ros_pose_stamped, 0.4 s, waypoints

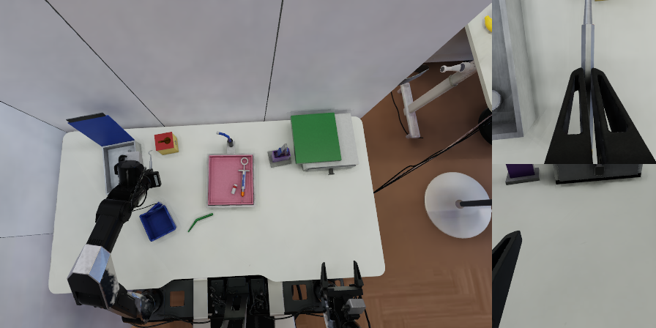R 120 -335 110, 100 -3 -3, -3 -100 -7, 97. L 458 275 98, 57 2 -82, 5 -100 0, 7. Camera 286 -58 960, 20 0 -98, -5 -100 -1
right_pose: {position: {x: 0.1201, y: -0.3349, z: 0.1102}, orientation: {x: -0.716, y: 0.036, z: -0.697, w: 0.014}}
right_gripper: {position: 0.0972}
left_pose: {position: {x: 0.4578, y: 0.2750, z: 0.0982}, orientation: {x: -0.955, y: -0.022, z: -0.296, w: 0.006}}
left_gripper: {position: 0.0071}

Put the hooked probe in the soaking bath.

left_pose: {position: {x: 0.4704, y: 0.3575, z: 0.0899}, orientation: {x: -0.952, y: -0.064, z: -0.299, w: 0.018}}
left_gripper: {position: 0.0000}
